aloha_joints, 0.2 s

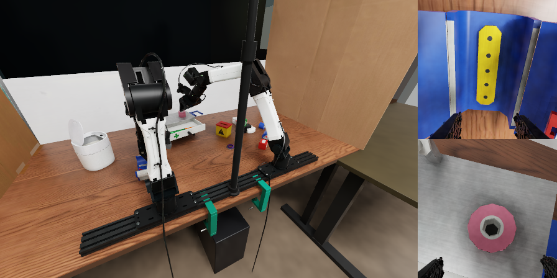R joints 27 119 105 -35 0 0, 496 7 189, 57 29 -76, 46 -89 0, 67. L joints 2 86 52 -56 -1 96, 240 264 87, 0 3 -100, -100 6 0, 33. Camera -386 284 528, 77 -37 -51, -43 -90 0
[0.039, 1.498, 0.913, -0.980, -0.013, 1.669, 0.35, 0.477, 2.073, 1.833, -0.614, -0.004, 0.000, 0.71]

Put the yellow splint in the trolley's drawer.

[0.048, 1.535, 0.878, -0.902, 0.014, 1.715, 0.34, 0.477, 2.073, 1.833, -0.614, -0.004, 0.000, 0.71]
